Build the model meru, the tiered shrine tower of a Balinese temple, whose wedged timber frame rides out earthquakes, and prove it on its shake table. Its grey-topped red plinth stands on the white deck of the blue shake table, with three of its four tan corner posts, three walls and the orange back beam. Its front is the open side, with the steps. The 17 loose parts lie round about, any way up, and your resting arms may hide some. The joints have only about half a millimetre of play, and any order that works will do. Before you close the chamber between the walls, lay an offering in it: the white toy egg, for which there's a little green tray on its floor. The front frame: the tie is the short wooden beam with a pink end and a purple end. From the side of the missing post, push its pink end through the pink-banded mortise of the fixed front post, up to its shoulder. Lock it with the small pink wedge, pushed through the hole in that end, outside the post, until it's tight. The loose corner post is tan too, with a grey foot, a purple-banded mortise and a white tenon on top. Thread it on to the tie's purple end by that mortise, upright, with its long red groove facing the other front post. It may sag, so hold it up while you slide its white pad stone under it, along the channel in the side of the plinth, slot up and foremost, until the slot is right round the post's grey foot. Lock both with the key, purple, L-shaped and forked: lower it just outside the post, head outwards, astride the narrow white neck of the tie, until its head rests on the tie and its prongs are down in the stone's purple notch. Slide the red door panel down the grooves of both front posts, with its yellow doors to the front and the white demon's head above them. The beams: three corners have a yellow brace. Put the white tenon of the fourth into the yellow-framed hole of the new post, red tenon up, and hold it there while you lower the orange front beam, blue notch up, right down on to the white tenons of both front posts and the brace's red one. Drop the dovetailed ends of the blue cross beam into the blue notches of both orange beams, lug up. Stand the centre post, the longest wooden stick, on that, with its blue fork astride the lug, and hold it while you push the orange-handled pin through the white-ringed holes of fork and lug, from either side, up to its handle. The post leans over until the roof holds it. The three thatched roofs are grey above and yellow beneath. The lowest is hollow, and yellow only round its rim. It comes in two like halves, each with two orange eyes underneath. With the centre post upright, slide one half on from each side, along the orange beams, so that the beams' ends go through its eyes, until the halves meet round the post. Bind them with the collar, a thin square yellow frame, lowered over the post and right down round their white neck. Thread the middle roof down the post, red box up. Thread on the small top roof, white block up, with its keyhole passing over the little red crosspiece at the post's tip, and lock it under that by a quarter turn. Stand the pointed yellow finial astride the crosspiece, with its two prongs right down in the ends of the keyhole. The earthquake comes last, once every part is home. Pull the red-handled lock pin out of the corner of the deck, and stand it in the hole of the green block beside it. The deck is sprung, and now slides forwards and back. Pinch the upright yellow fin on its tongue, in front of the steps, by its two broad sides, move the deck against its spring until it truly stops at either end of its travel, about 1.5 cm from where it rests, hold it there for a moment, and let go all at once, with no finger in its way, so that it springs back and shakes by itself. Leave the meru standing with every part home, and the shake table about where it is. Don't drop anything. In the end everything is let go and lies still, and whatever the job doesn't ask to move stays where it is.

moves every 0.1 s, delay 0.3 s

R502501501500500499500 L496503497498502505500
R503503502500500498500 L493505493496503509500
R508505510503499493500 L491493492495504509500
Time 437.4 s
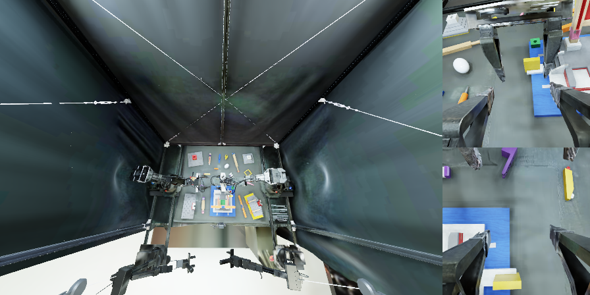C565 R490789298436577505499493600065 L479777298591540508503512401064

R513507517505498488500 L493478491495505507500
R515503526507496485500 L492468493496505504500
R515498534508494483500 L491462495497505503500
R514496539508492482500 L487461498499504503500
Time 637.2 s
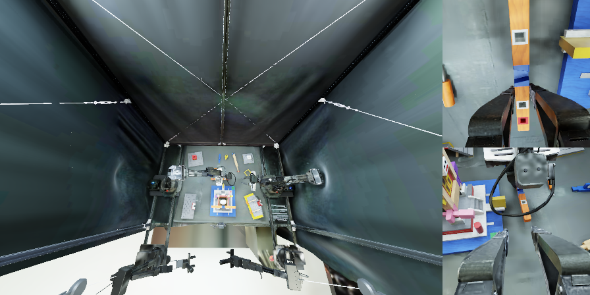C565 R544767300414549514514497599024 L495801309499600500501500400015

R502508499
R502507499
R502506499
R501504499
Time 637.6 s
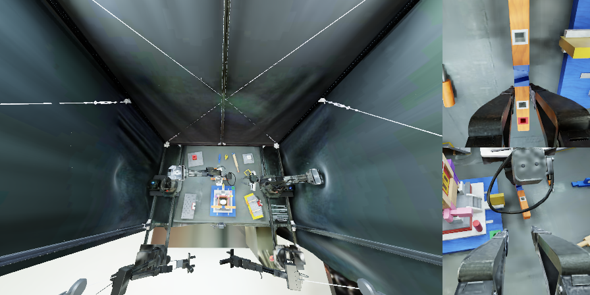C565 R544768300415550514515497599024 L495801309499600500501500400015

R501502500
R500501500
hold
hold
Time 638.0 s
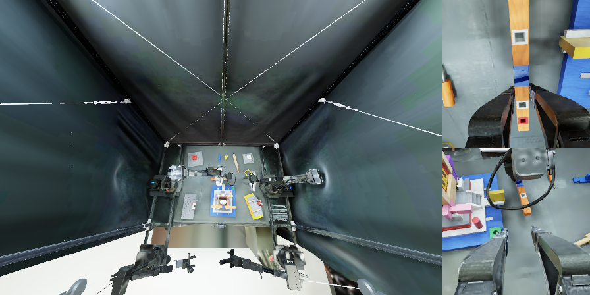C565 R545769300415551513514498599024 L495801309499600500501500400015

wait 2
L502503500
L503507500500500499490
L503509500
L502510500
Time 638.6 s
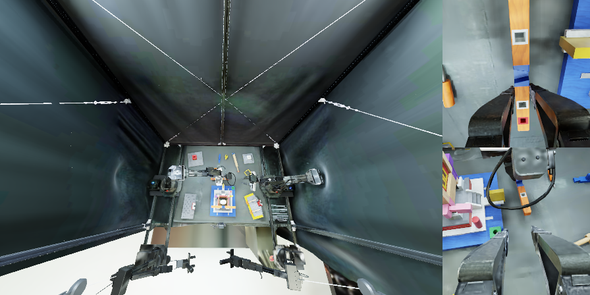C565 R545769300415552514515498599024 L495802309498600499501499400015

L500510500
L499507500
L499506501501501501490
L499507501
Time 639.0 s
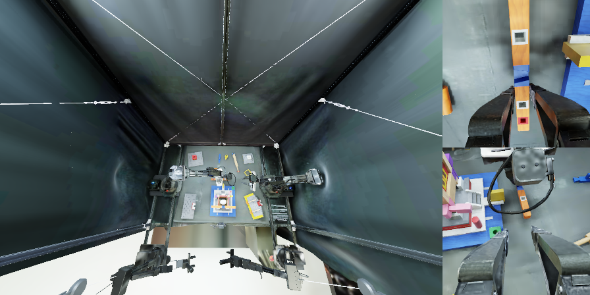C565 R545769300415552514515498599024 L496805310500600500501500400015

L499505500
L499506499
L499505499
L499505499
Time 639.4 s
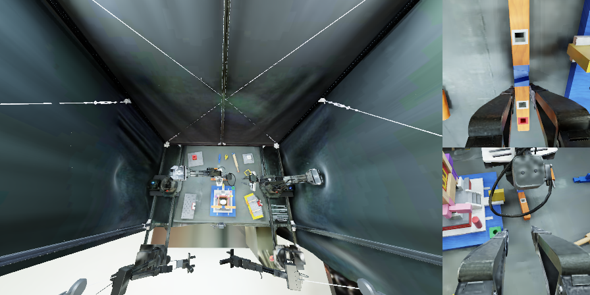C565 R545769300415552514515498599024 L495807310499600500500500400015

L500502499
hold
hold
hold
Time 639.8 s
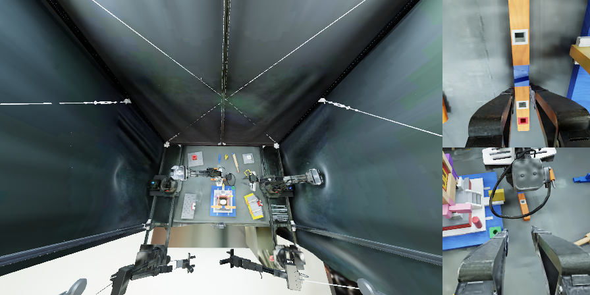C565 R545769300415552514515498599024 L495808310499600500500500400015

L500501499500500500516
L500500498499500500516
L500500499500500500512
hold
hold
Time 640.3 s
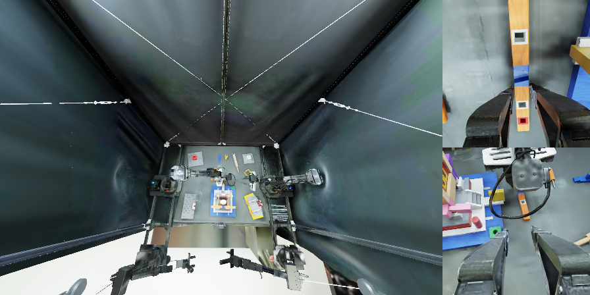C565 R545769300415552514515498599024 L495809310499600500500500400029

hold
hold
hold
hold
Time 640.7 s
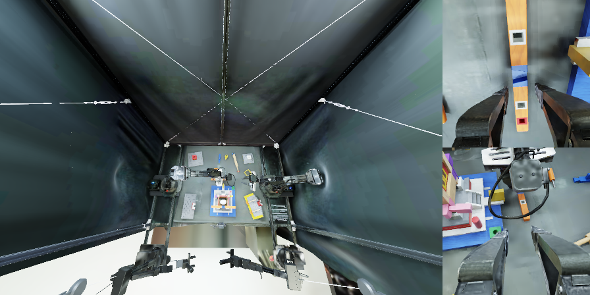C565 R545769300415552514515498599024 L495809309499600500500500400030

L499498501500500501500
L498497500
L497492500500500502500
L497488501
L500479501
L504471501
L505466506500499496506
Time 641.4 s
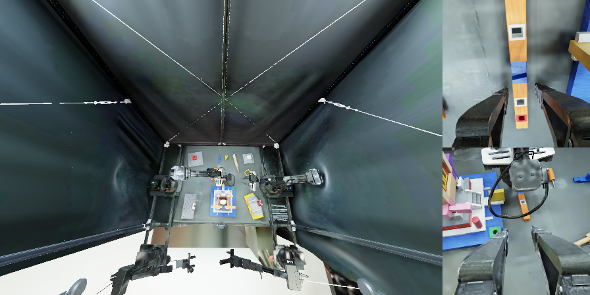C565 R545769300415552514515498599024 L493809309495600500500500400030

L504466511500499494506
L493473519501499493500
L481480527501499494500
L484487521501499496500
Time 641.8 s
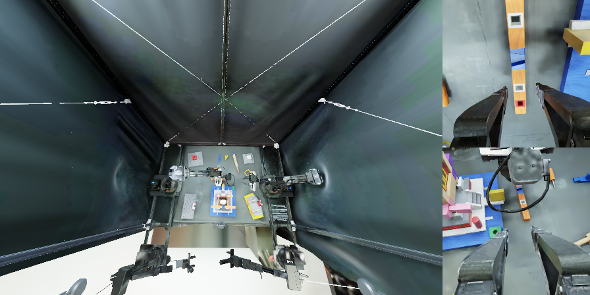C565 R545769300415552514515498599024 L492802310495600500499500400035

L479492518
L472495516
L472495516
L471495516
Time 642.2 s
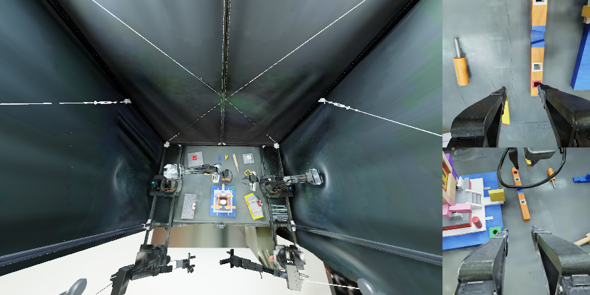C565 R545769300415552514515498599024 L486799316499600500500500400036

L472497514501500499500
L474498511
L480498509
L483498507
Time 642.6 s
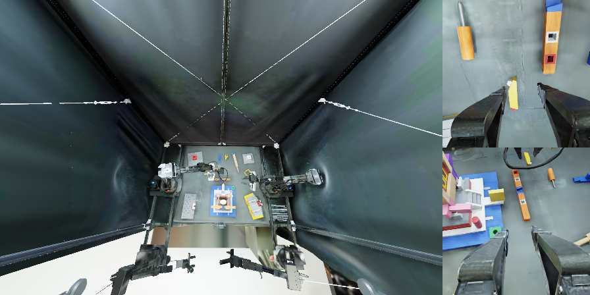C565 R545769300415552514515498599024 L475799321499600501500501400036

L485498505
L488497504
L490497503501500500500
L491498503
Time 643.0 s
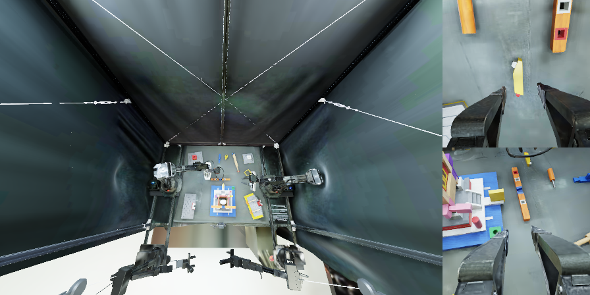C565 R545769300415552514515498599024 L469799322499600501500501400036

L491498503
L490498503
L492498503
L495498504
